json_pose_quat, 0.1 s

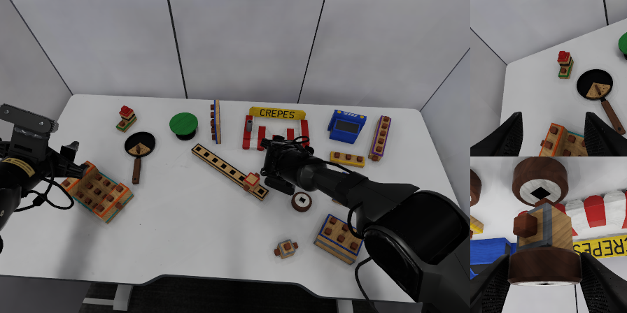R 457 -128 94, 64 -26 -72, 38 92 1, 51. L 314 345 271, 83 15 -53, -7 -92 -38, 46. Camera 20 -8 695, 56 4 -83, 7 -100 0
{"right": {"position": [0.457, -0.128, 0.094], "rotation": [0.365, 0.183, 0.910, -0.069], "gripper": 0.051}, "left": {"position": [0.314, 0.345, 0.271], "rotation": [0.154, -0.867, 0.123, -0.457], "gripper": 0.046}}

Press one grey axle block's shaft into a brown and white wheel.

{"right": {"position": [0.460, -0.133, 0.083], "rotation": [0.372, 0.175, 0.908, -0.079], "gripper": 0.010}, "left": {"position": [0.287, 0.355, 0.263], "rotation": [0.115, -0.903, 0.040, -0.411], "gripper": 0.048}}
